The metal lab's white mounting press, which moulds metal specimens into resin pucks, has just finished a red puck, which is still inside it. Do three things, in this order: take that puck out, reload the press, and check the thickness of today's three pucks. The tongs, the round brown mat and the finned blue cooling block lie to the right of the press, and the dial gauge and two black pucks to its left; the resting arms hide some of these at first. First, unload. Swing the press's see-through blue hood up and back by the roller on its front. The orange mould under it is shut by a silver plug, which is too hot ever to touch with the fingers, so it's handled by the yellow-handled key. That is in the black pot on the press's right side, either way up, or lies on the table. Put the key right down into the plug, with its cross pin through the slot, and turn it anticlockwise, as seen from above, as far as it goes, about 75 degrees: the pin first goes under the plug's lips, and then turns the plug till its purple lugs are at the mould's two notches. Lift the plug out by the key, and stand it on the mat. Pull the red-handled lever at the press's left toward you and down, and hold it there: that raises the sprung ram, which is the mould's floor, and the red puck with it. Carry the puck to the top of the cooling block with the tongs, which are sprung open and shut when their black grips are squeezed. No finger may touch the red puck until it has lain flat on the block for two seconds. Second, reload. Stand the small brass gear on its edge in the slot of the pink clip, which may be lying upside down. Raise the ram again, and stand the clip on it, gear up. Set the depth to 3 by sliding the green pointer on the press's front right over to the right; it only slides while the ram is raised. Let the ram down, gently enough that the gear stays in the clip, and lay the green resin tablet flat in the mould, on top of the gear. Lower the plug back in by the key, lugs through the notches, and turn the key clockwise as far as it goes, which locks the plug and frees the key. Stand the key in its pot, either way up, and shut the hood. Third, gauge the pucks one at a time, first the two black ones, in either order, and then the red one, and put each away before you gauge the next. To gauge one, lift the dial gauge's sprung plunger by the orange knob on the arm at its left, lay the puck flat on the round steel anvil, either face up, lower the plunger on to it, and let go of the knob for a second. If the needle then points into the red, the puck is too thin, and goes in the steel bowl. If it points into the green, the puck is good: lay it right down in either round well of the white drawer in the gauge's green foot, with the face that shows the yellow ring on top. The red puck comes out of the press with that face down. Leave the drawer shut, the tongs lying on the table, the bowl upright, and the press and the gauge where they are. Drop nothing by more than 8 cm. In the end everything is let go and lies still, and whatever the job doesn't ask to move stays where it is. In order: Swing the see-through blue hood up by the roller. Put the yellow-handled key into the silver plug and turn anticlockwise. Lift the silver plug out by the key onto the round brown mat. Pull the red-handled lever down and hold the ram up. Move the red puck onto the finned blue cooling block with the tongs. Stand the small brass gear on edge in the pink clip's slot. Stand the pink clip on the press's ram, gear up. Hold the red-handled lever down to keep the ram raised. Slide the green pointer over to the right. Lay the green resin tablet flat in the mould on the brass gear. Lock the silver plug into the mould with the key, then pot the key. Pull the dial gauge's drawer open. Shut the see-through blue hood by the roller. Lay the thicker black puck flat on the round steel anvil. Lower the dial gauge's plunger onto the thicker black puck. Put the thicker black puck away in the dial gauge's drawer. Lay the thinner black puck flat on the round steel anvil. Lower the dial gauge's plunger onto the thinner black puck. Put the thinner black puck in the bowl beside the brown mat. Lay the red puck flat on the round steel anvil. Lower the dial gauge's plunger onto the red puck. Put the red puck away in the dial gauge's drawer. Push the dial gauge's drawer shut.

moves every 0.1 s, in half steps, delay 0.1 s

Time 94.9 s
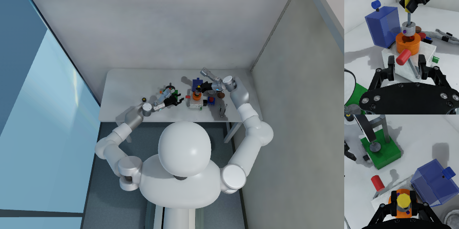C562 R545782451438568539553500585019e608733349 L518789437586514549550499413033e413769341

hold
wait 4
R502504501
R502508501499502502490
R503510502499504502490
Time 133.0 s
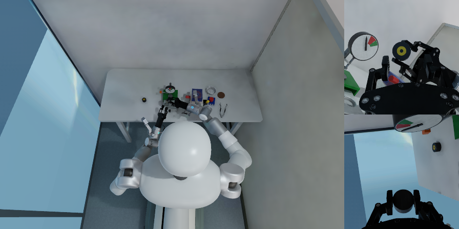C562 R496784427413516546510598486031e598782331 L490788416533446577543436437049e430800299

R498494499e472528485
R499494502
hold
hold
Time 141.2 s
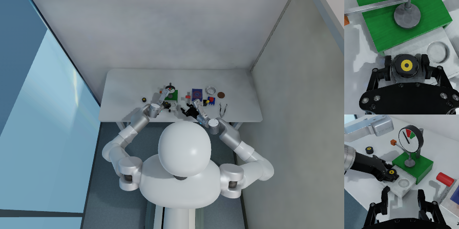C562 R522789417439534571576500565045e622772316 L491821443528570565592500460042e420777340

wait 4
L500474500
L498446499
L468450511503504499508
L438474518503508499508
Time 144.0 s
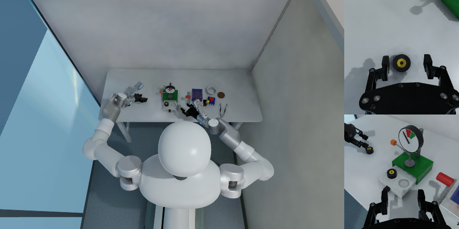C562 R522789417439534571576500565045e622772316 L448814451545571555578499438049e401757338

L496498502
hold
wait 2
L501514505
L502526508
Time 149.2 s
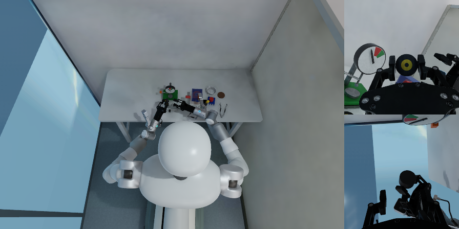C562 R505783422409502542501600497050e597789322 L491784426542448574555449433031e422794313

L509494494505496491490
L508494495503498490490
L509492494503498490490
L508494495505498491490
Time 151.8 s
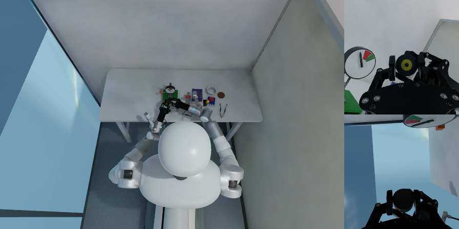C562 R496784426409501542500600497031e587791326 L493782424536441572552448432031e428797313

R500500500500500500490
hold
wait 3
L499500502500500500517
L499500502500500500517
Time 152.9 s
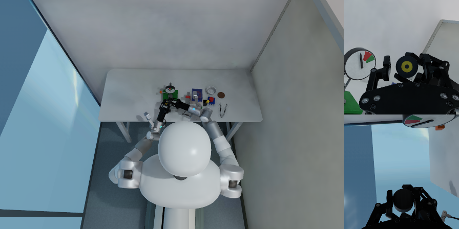C562 R496784426409501542500600497031e587791325 L493782424535440572552448432046e427797312

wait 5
L491516480
L480534460
L475540452492494514500
L476534455486490527500
R502510508509502485490 L477528484484492530461
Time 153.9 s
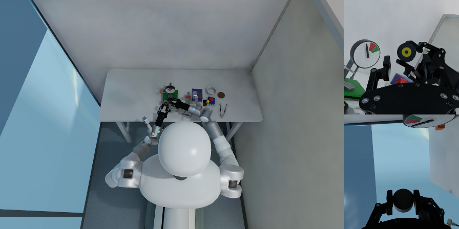C562 R496784426409501542500600497031e587790326 L489789415538447576559451436046e421796307

R504520516519502472490 L478524517484492530461e457476486
R505516519523502470490 L479516539484490530474e468480499
R505516519523502470490 L476516548484488530493
R503516518523500470490 L477514554486488531500
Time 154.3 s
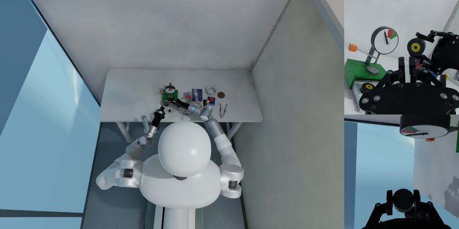C562 R498789430412515545522597511031e589788329 L485795422542467584574459447005e413791305

R503516518521500468490 L475512557486488531500
R505518519521502468490 L478510557486490531500
R503518518524502468490 L479512558486490531500
R502516515523500470490 L484514558488490532500
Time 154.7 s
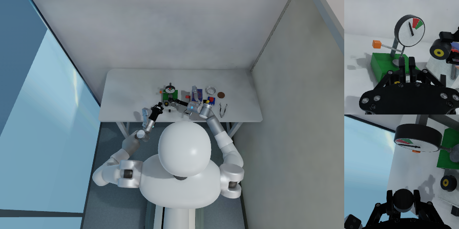C562 R499794434418528549544586526031e591785332 L480799434541488591586472458005e409787311

R502516515521500468490 L488516556488490532500
R503516518523500470490 L489522557486488531500
R503516518523500470490 L492526556486488531500
R504518516521502468490 L500526558485490528500
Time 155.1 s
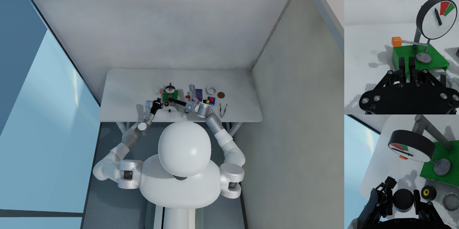C562 R500798438425537555562568538031e592782335 L478805445534508594594490467005e411785319

R503518518522502467490 L502524562486492527500
R501516517524500468490 L511512560495496516500
R502514515521500473490 L513504552
R499510509513500482490 L513504533
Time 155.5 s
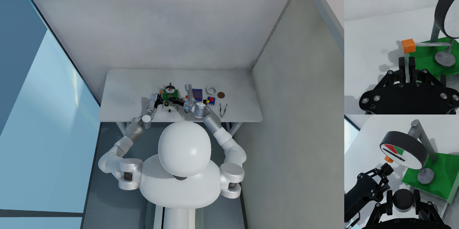C562 R501802441436544563576545546031e592779337 L479809457529517594596500471005e415784327

R501510510514500480490 L506490513
R502516515519500472490 L503480502
R501518517520500470490 L502476501
R499514513517500475490 L498476503
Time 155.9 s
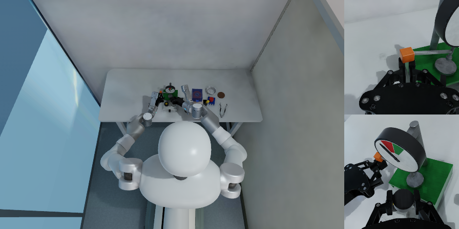C562 R502805445445547569583525550031e591778339 L480808458530518594595500470005e417784329

R499510509513500482490e488502504 L498476503
R499504506508500491490e490504501 L498484503
R500508504506500490490 L498488503
R502510508509502485490 L498490503
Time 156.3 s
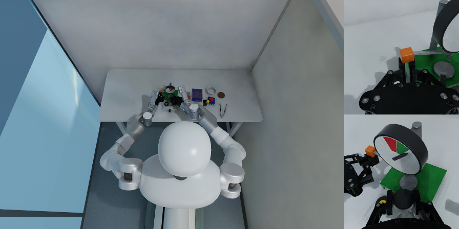C562 R503807446450547572585512551031e589778340 L481806458530518594595500470005e417784329

R499508509512500484490 L498492503
R498508508512500484490 L498492503
R499504506505500491490 L498492503
R495498501 L499492502
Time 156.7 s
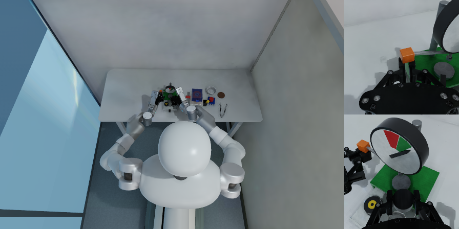C562 R503809448455547576586500551031e589777341 L480805458529518594595500470005e417784329

L499494502
hold
hold
hold
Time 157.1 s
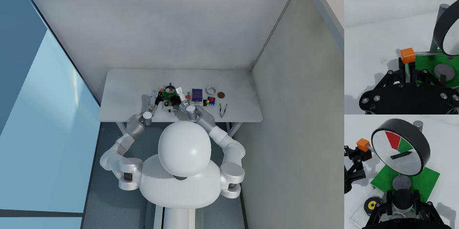C562 R503809448455547576586500551031e588777341 L480805458529517594596500470005e416784330

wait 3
R498502503
R495504509
R493504512
R492502514
R493502512
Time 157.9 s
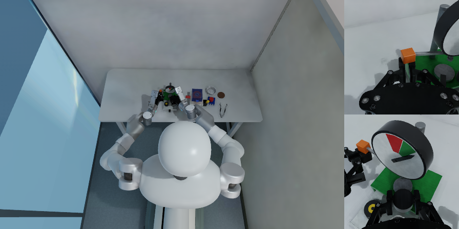C562 R501810450455548575586500551031e586776342 L480805458529517594596500470005e416784330

R493502512
R493502512
R494500513
R494500513
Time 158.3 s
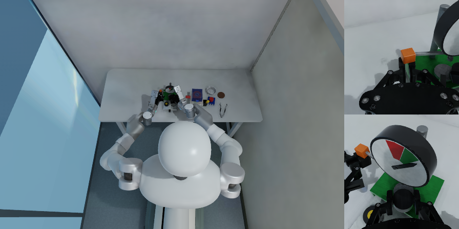C562 R500810452455547575586501551031e583775344 L480805458529517594596500470005e416784330

R493500515
R492498514
R493498512
R493502512
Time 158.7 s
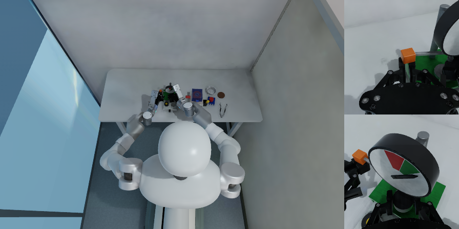C562 R498810455455547575586500551031e581774345 L480805458529517594596500470005e416784330

R496506511
R497508510
R499504506503500499514
R499500502503500499514
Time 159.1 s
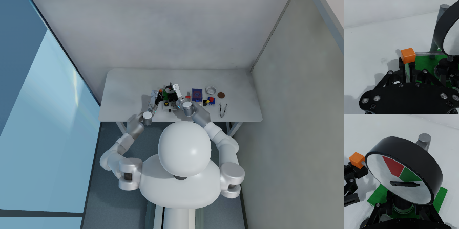C562 R497811457455547576586500551034e579774346 L480805458529517594596500470005e416784330

R500500500500500500510
hold
hold
hold
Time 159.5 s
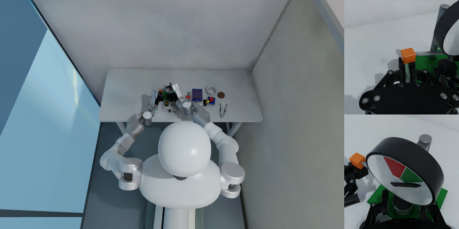C562 R497811457455547576586500551043e579774346 L480805458529517594596500470005e417784330

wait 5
L500508500
L500514500
L504518498
L506522494
L506524494
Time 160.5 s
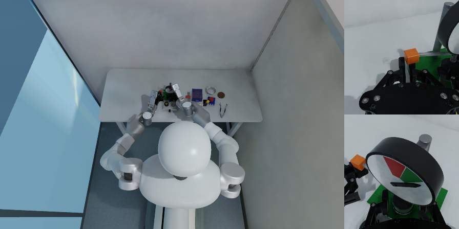C562 R497811457455547576586500551043e579774346 L479806459528516594596500471005e417784330

L506524494
L508518495
L508512495
L508510495
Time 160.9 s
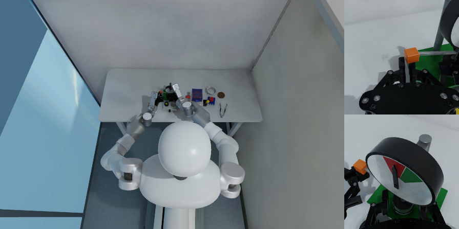C562 R497811457455547576586500551043e579774346 L479808459528516594596500471005e418785329

L505508496
L505508496
L504506498
L502506497
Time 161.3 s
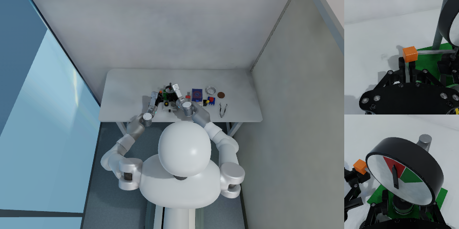C562 R497811457455547576586500551043e579774346 L480809459529517594596500471005e418785329

L501504498
hold
hold
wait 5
R500500500500500500476
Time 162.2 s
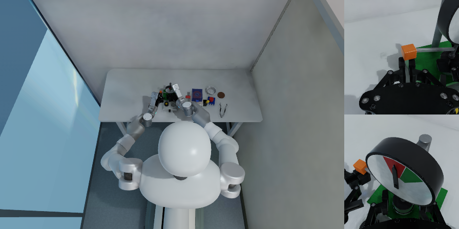C562 R497811457455547576586500551043e579774346 L480810458529517594596500471005e418785329

R500500500500500500476
R500500500500500500486
R500500500500500500490
R500500500500500500490
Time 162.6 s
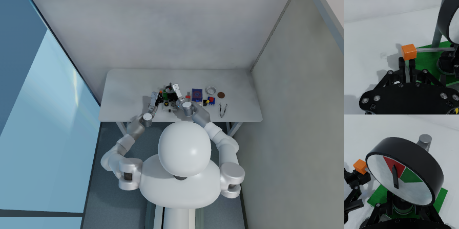C562 R497811457455547576586500551031e579774346 L480809458529517594596500471005e417785329

R500500500500500500490
L500490500
L500480500
L500472500
L496470502
L496478502
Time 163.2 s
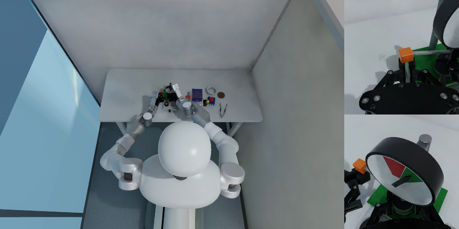C562 R497811457455547576586500551031e579774346 L481807458530518594595500470005e417784329

L495484504
R502496497 L495490504
R504492493 L495490504
R520494470 L496490502
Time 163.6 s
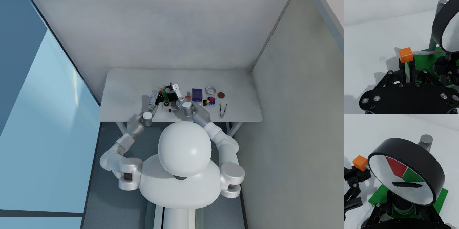C562 R497810456454547576586500552031e581774345 L481806458530518594595500470005e417784329

R535498449 L496492502
R533502450 L496494502
R525474466 L496496502
R524446475 L497496501
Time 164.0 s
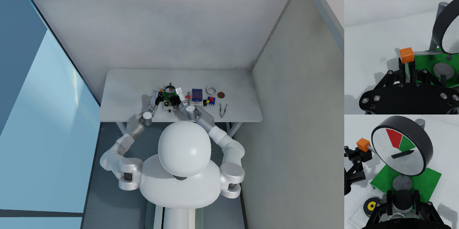C562 R503809447455548575586500552031e589777341 L480805458529517594595500470005e417784329

R527434482502502501490
R534436486 L500512500
R539440489502504501490 L500526500
R544442494 L504538498
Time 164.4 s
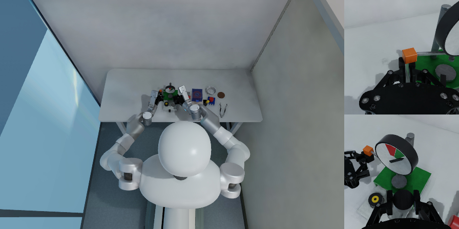C562 R510796443456547576587501550031e596775339 L479806459528516595596500471005e417784329

R550454502501504498490 L508528495
R563466515501506498490 L508516495
R567472517503506499490 L505508496
R566478519502506501490 L505508496
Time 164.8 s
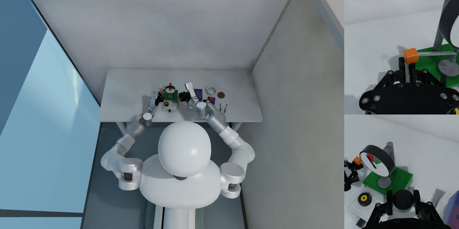C562 R521789445458547578588500547031e603772337 L479808459528516595596500471005e418785329

R568484522 L505508496
R569488525501506498490 L505508496
R572488527501508498490 L504508498
R569486525500508500490 L501506498
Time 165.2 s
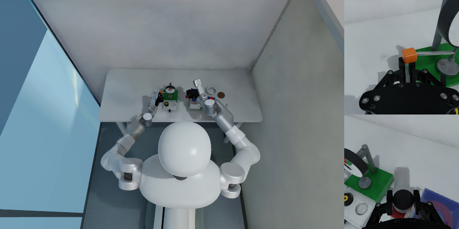C562 R534786449461547579590500544031e608769335 L480809458529517594596500471005e418785329

R571488526500508500490 L501504498
R569488525500508500490
R572488527501510498490e511494493
R569486525501510498490e510496495
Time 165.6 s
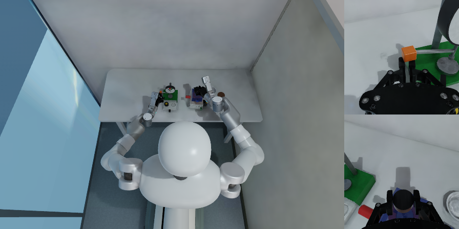C562 R549784454466547581592500539031e612767334 L480809458529517594596500471005e418785329

R567494524500510500490
R572498527500510500490
R571498529500512500490
R563514531501514498490
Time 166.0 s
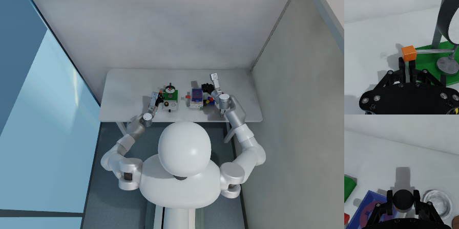C562 R562783460471547583595501532031e613766334 L480809458529517594596500471005e418785329

R555532533503514499490
R547542531500512500490
R535554528498512499490
R525560529498514499490
